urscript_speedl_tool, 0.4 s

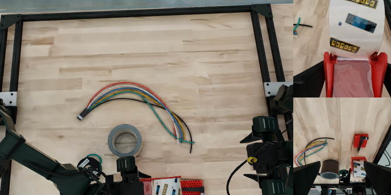R 261 761 65, -48 88 -1, 2 1 -100, 79. L 6 879 -13, 79 61 7, 9 1 -100, 62. Camera 953, 0 96 29, 100 0 0

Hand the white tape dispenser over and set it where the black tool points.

speedl(in_tool([0.000, 0.000, 0.000, 0.00, 0.00, 0.00]), a=5) # right
rq_move(1) # right
speedl(in_tool([-0.094, 0.008, -0.057, 0.02, 0.03, -0.01]), a=5) # left
rq_move(188) # left
